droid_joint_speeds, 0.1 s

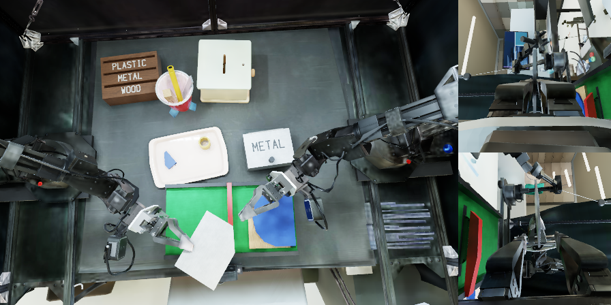R joints 6 -1 50 -38 -57 -67, -169 -45 223, -62 78 0, 0 -1 100, 39. L joints -21 -1 52 23 -53 78, -224 71 222, -64 -77 -1, 2 -1 -100, 4. Camera -168 -18 852, 21 -1 -98, -6 -100 -1

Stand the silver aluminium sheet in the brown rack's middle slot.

[0.18, 0.11, -0.24, 0.16, 0.20, -0.03, 0.40, 0.00, 0.01, 0.01, -0.01, -0.02, 0.01, 1.00]
